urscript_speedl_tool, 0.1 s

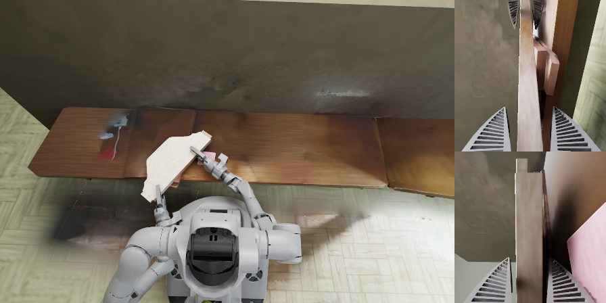R -174 1295 675, -77 5 64, 5 100 -1, 58. L -341 1304 436, -25 5 97, 7 100 -4, 71. Camera 1349, 2 89 46, 100 -2 0

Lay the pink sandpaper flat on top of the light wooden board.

speedl(in_tool([0.001, 0.000, -0.153, 0.00, 0.00, 0.00]), a=5) # right
rq_move(128) # right
speedl(in_tool([-0.003, 0.000, -0.090, 0.00, 0.00, 0.00]), a=5) # left
rq_move(103) # left
